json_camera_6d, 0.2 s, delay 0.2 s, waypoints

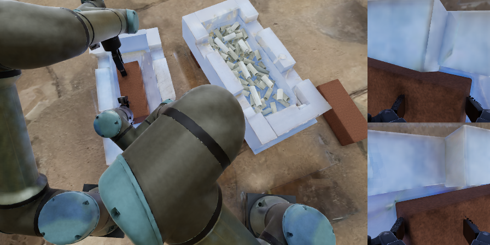R -232 -44 900, -5 -17 98, -14 -97 -18, 80. L -278 -239 971, 19 70 69, -30 -63 72, 80. Camera 925, -2 -31 -95
{"right": {"position": [-0.232, -0.044, 0.900], "rotation": [-0.989, 0.147, -0.027, -0.140, -0.974, -0.178], "gripper": 0.080}, "left": {"position": [-0.278, -0.239, 0.971], "rotation": [-0.935, 0.343, -0.088, -0.299, -0.631, 0.716], "gripper": 0.080}}

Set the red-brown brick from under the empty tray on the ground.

{"right": {"position": [-0.242, -0.046, 0.899], "rotation": [-0.989, 0.145, -0.031, -0.137, -0.974, -0.180], "gripper": 0.080}, "left": {"position": [-0.286, -0.238, 0.968], "rotation": [-0.938, 0.336, -0.089, -0.293, -0.628, 0.721], "gripper": 0.080}}
